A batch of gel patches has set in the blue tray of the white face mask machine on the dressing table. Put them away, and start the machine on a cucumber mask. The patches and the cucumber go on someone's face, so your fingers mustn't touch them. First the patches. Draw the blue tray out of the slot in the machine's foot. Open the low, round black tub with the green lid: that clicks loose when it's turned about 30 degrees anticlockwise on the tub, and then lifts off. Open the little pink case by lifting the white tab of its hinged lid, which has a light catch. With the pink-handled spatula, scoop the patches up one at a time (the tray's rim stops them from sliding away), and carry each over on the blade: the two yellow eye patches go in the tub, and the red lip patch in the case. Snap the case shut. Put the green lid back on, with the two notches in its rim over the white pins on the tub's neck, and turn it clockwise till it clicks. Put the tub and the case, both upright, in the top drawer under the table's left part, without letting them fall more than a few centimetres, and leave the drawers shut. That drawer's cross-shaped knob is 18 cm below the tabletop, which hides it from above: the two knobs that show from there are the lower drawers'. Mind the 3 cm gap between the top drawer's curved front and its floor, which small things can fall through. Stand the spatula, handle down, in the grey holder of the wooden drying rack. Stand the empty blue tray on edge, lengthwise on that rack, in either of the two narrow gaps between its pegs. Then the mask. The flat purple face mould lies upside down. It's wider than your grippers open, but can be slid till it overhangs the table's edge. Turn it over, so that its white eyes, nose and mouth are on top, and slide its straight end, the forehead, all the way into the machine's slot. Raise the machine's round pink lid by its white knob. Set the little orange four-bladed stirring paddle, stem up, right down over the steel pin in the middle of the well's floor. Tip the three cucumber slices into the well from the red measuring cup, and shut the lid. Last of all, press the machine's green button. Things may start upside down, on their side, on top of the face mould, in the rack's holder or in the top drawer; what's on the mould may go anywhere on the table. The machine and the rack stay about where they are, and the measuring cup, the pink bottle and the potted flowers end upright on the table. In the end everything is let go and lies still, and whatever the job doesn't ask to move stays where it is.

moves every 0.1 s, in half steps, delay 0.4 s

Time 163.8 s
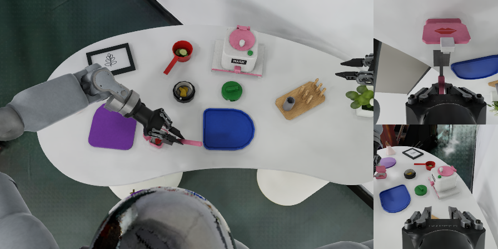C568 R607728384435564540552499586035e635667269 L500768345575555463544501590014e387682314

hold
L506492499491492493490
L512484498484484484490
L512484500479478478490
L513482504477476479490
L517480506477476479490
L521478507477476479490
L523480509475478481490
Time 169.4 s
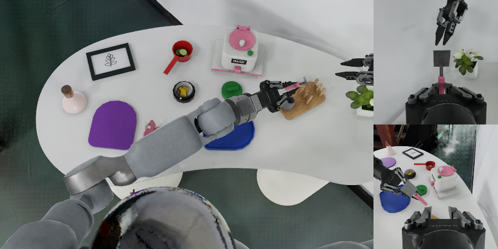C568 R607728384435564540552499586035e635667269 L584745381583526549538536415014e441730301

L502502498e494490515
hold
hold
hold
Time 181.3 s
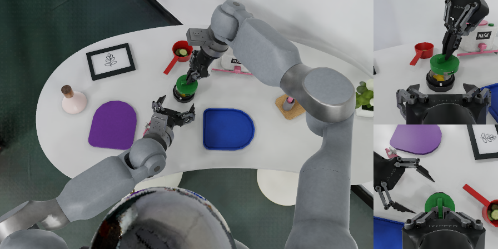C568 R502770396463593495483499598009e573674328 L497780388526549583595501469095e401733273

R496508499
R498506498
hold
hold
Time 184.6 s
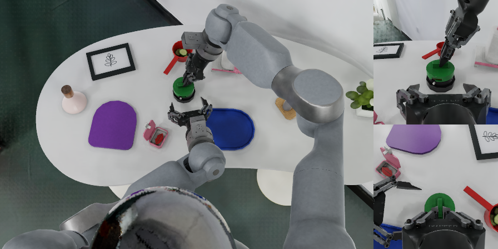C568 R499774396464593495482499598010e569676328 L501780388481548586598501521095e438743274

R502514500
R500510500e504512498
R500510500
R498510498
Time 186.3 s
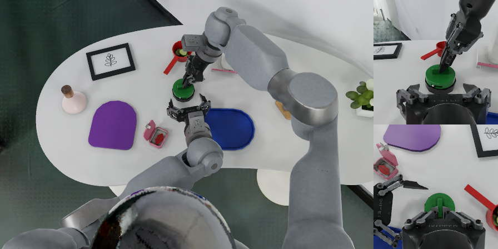C568 R499777397464593494482499598010e567679328 L500783393481548586598501521095e438742277

L497506508e490492519
L497504508e487490524
L495502511
L497506510
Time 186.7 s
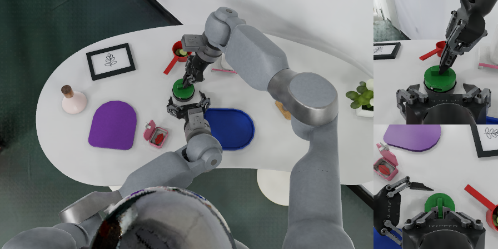C568 R499777397464593494482499598010e567679328 L500785396481548586598501521095e437741281

L499506506
hold
Le493496509
L502500500500502500460e493496509
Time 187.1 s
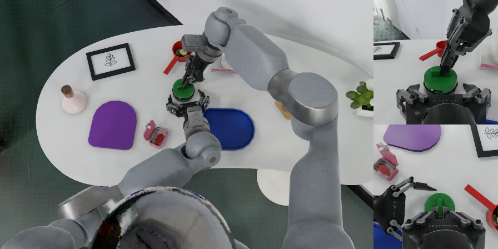C568 R499777397464593494482499598010e567679328 L499786398481548586598501521095e436739284

L498496500500500500460
L498498500500500500460
L502498500500500500460
L502498498500500500460
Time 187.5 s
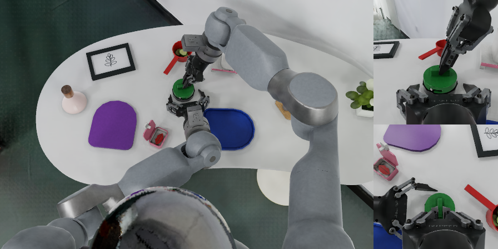C568 R499777397464593494482499598010e567679328 L499786399481548586598501521091e435739285

L502498498500500500460
hold
hold
hold
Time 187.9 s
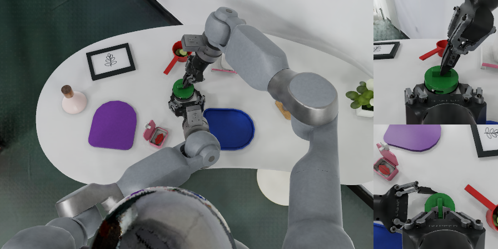C568 R499777397464593494482499598010e568679328 L499786399481548586598501521074e435739285

hold
R500500502500514500491
R500500502500528500491
R500500500502534502491
R498500500502534502491
R500500500500530502491 Le492492515
R500500500500528502491e530522484 Le490490519
R500500502502528502491e528522484 L502498504
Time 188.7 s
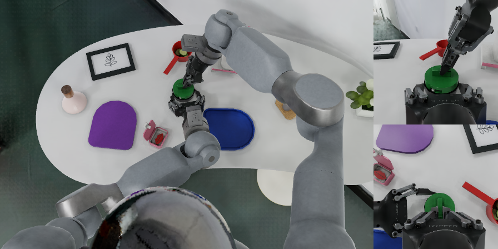C568 R499777397464593499495500600010e571679327 L499786399481548585598501521074e435739286

R498500502502528502491
R498500502502526500491
R498500500500526500491
R502500502502514500491
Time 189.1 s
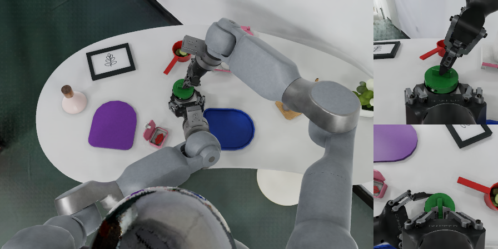C568 R499777396465593507517499598010e578681325 L499786399481549585598501521074e434738287

R506500501 L506500499e495494509
L502500500e495496509
hold
hold
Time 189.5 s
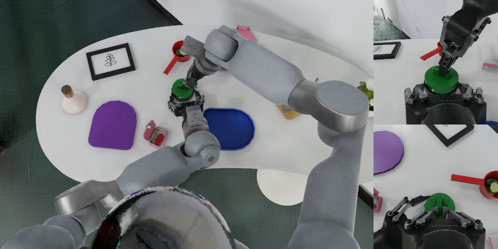C568 R499777397466593513536500593010e581679324 L498786399481548585598501521074e434737288

hold
R500500500500500500515 L500498502500500500522
R500500500500500500515 L500498502500500500522
R500498502500500500513 L500500502500500500520
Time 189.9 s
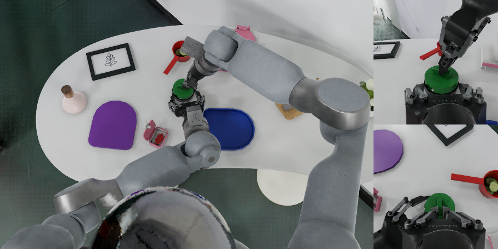C568 R499777396466593514536499593010e582677325 L499786399481548585598501521074e433737289

R497494504 L498504498500500500508
R497494504 L496506499
R497494504 L494506499
R497494506 L492506499
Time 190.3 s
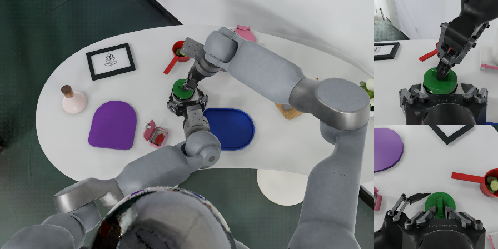C568 R500778396467593513536499593021e582677325 L499785399481548586598501521091e433737289

R497494506 L492506497
R497494504 L492506497
R497494504 L494506499
R504464503 L494506499
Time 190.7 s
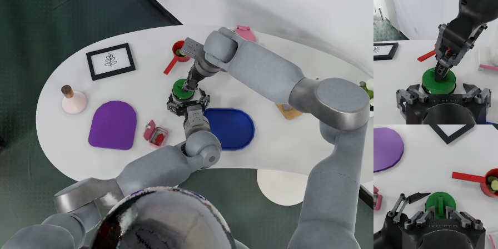C568 R500778396467593513536499593023e582676325 L500785399482548586598500520095e433737289

R510436501 L494506499
R511446509 L497492480
R507476509 L501478464
Re495468505 L508470455
R499494504e491460507 L509466457
R516472502503492490500 L513452456489508495500
R525454493500484484500 L521438455480514488500
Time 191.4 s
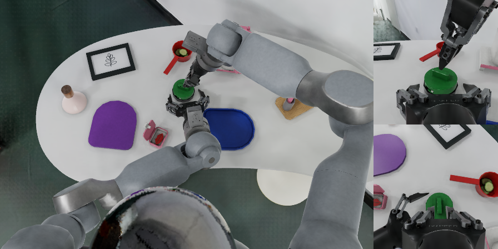C568 R501771395467593513535499593023e583669325 L499784397481548586598501521095e432737288

R539460487500484484500 L488434471484512486464e461504475
R548478484500486486500e498436498 L457448477489510489464e447504466
R557492475498486486500e501440496 L435464478489506493472
R541490489501490490500 L462470487495504495491
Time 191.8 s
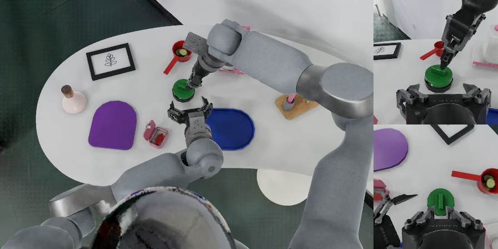C568 R504769394470595511532499595023e582662326 L502777388485553583599500517095e429738285

R533498488499492494500 L458476489495504495500
R546508480499492492500 L444486485491506495500
R558512479498490488500e505466493 L422474492494504497500
R534504486499492494500e494466497 L455480492
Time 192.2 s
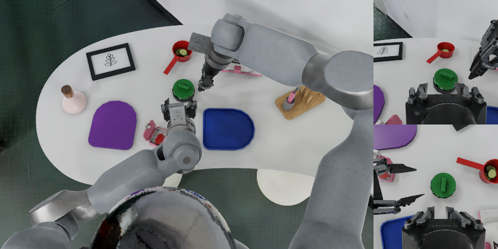C568 R513766389480598507522498597023e582651326 L494767384494561579599495511060e418737281

R531510488501492492500 L455484492498502498500
R536520483501490490500 L444488489494504497500
R544530478498488488500 L421482494494502497500
R529518486499492494500 L449484496
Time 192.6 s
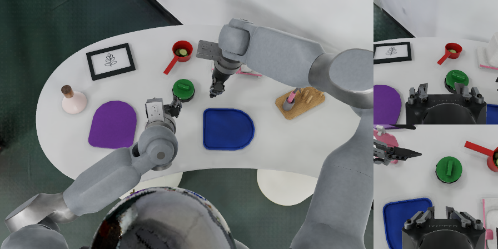C568 R523768385486599504516498599023e583648325 L483763381499564577599492508060e407734277

R519524492499492492500 L451488494498502498500e435456498
R517538492498488488500e467504512 L444490489496504497500e419440496
R515542490497488488500e464508515 L427482499498502500500
R506522497499492494500 L460498471502502500500
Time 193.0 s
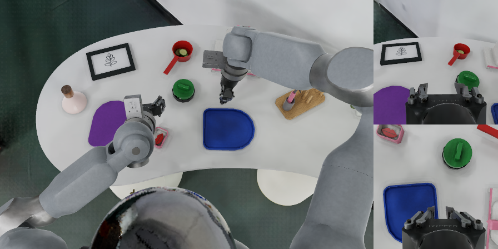C568 R531773381493600503509498600023e582645325 L472760380502567574599490506060e396729274

R501504506 L475518443502502504500
R495496507 L489528433500504502500e461472459
R493496505 L486520439504502501500e462468458
R493496505 L482522434504502503500
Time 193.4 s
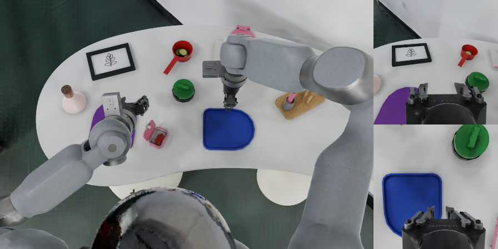C568 R535780379501600501502499600023e578647327 L461758378504568573599489505060e383720272

R493496505 L485528425502504504500
R493496505 L488518453
R493496505 L488520451
R493496505 L483518444504500501500
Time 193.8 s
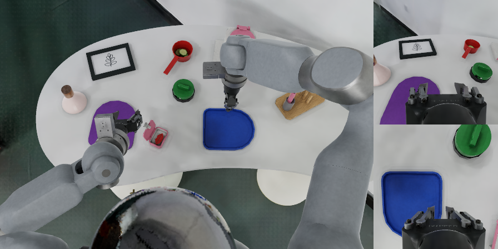C568 R536780379501600501502499600023e577647327 L457762367504566575599490503060e375714263

R495496505 L481528428502502504500e475468449
R496498502e492490501 L490520449e487482463
Re490490501 L486518453500502502500
R502498502 L481516446504502503500
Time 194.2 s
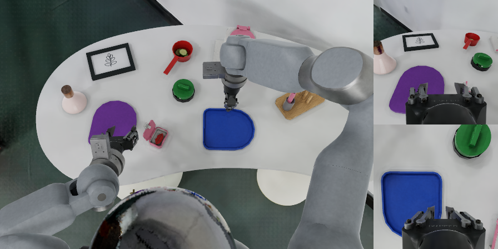C568 R536780379501600501502499600023e577647327 L454765356504564577600492502060e370709255

L481530426502502504500
L488520449
L486522451
L483520444504502503500
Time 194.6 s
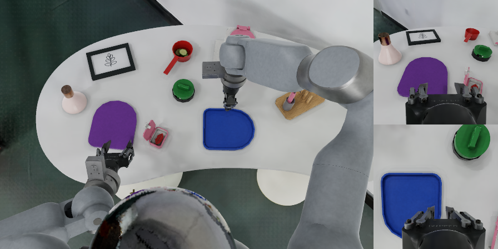C568 R535780379501600501501499600023e576646327 L451769345504562579600494500060e366703248

L481530426e490474467
L483526448e495484474
L482522456502500504500
L481522448507502505500
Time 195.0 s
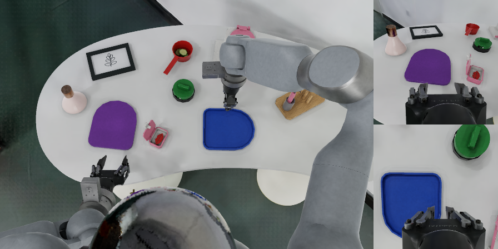C568 R535780380501600501501499600023e576646327 L449772335504559580600494499060e363697244

L476540424501502506500
L482528452
L484530454502500504500
L483532448507502505500
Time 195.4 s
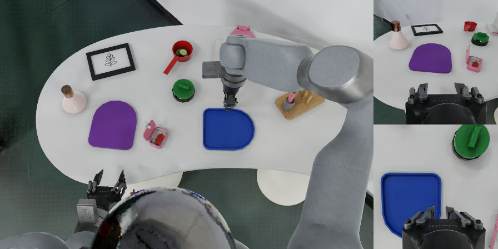C568 R535780380501600501501499600023e576646327 L446775324504557582600496498060e362693239

L481550426503502506500
L484534454
L491550479e516522468
L498562500502500502500e526538464
